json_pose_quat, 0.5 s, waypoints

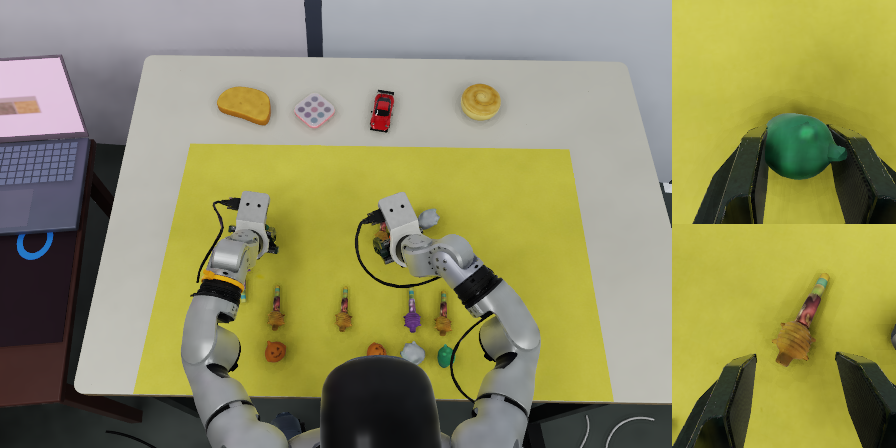R 392 -65 60, 56 22 -80, 36 -93 -1, 46. L 429 173 18, 59 -11 -80, -18 -98 1, 29. Camera -10 42 972, 43 -1 -90, -2 -100 0
{"right": {"position": [0.392, -0.065, 0.060], "rotation": [0.062, -0.933, -0.173, -0.309], "gripper": 0.046}, "left": {"position": [0.429, 0.173, 0.018], "rotation": [0.033, 0.945, -0.084, 0.315], "gripper": 0.029}}

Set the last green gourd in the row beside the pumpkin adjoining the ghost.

{"right": {"position": [0.391, -0.064, 0.060], "rotation": [0.062, -0.933, -0.173, -0.310]}, "left": {"position": [0.414, 0.164, 0.046], "rotation": [0.043, 0.943, -0.118, 0.309], "gripper": 0.000}}
